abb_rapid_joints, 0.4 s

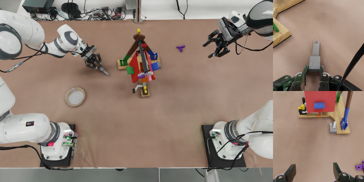R joints 52 -21 -47 -140 19 124 -103, 437 -381 279, -6 49 -87, 98 18 3, 73. L joints 7 37 -19 -112 -31 125 142, 481 310 25, -39 -54 -75, -81 59 -1, 22. Camera -53 19 934, 35 1 -94, 0 -100 -1
T_ROB_R: MoveAbsJ [52.3,-20.8,-46.6,-139.7,19.0,123.6,-102.8], vmax, fine, tool0;
T_ROB_R: g_MoveTo 72.9;
T_ROB_L: MoveAbsJ [6.6,37.4,-18.6,-112.4,-31.2,124.8,142.2], vmax, fine, tool0;
T_ROB_L: g_MoveTo 22.4;

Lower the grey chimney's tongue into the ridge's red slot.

T_ROB_R: g_MoveTo 72.8;
T_ROB_L: MoveAbsJ [2.4,25.1,-18.7,-112.3,-24.5,116.0,133.9], vmax, fine, tool0;
T_ROB_L: g_MoveTo 0.4;
